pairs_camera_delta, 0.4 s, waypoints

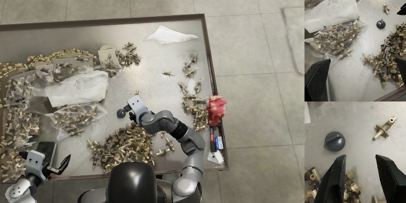R -73 38 952, -41 -24 88, 81 -54 23, 35. L -318 170 769, 28 -52 80, 94 30 -14, 82. Camera 985, -1 -31 -95

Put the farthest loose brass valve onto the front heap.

R: position x=+4 y=-74 z=+43 rotation rx=+1.6 ry=+13.2 rz=+28.4 grip=+1 | L: position x=+0 y=+0 z=+0 rotation rx=+0.0 ry=-0.1 rz=+0.0
